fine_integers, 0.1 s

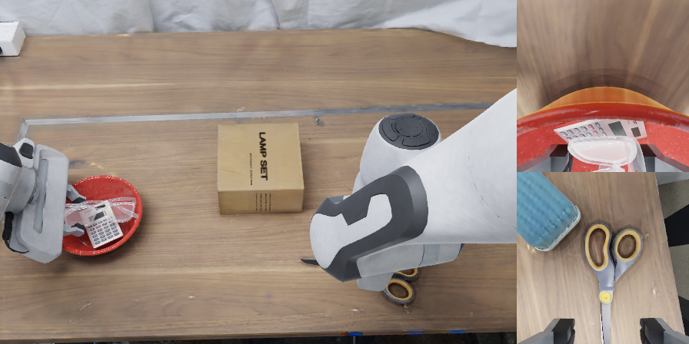R 410 -148 100, 0 0 -100, -98 20 0, 48. L 506 337 56, 6 -62 -78, 100 9 0, 44. Camera 11 43 874, 57 -2 -82, -4 -100 0
40976,-14781,9953,-19884,24293,44,4813,50629,33705,5636,17379,19061,-6083,4364

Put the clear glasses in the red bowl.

41091,-14830,9323,-19877,24361,43,4968,50949,34359,5371,17497,19079,-6047,3645
